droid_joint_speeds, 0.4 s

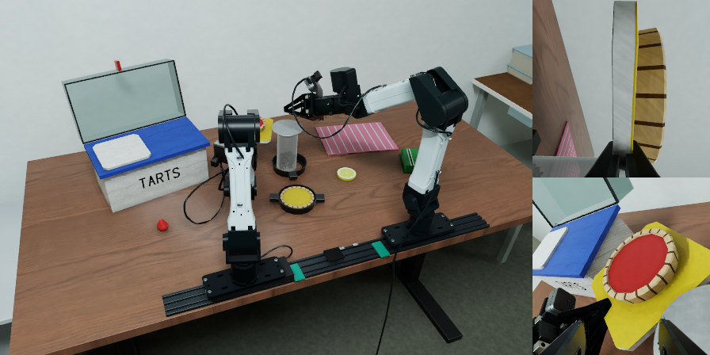R joints 18 89 53 16 -33 27, 403 -26 239, 59 76 -29, 52 -62 -59, 42. L joints -17 112 27 85 7 -91, 416 106 149, 91 -41 0, 0 0 100, 8. Camera -728 453 922, 75 -27 -61, -33 -94 0

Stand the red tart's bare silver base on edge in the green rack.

[-0.07, -0.09, -1.02, 1.38, 0.19, 1.56, 0.56, 0.00, 0.00, 0.00, 0.00, 0.00, 0.00, 1.00]
